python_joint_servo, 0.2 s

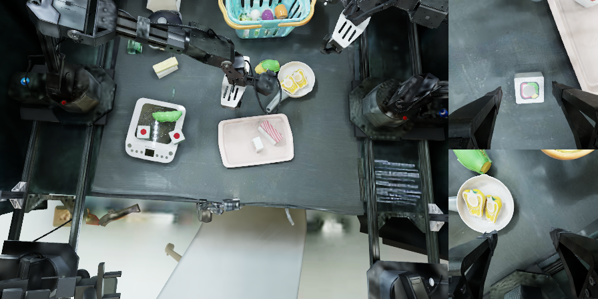R joints -35 -29 43 1 61 -1, 135 -260 153, 14 22 -97, 84 -55 0, 60. L joints 3 27 0 -4 51 16, 15 -20 34, -4 -20 -98, -97 22 0, 60. Camera -310 8 794, 20 1 -98, 5 -100 0
right.servo_j([-0.605, -0.510, 0.749, 0.015, 1.056, -0.013])
right.gripper.move(0.060)
left.servo_j([0.046, 0.467, -0.004, -0.063, 0.885, 0.285])
left.gripper.move(0.060)

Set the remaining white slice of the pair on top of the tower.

left.servo_j([0.045, 0.487, 0.010, -0.068, 0.877, 0.295])
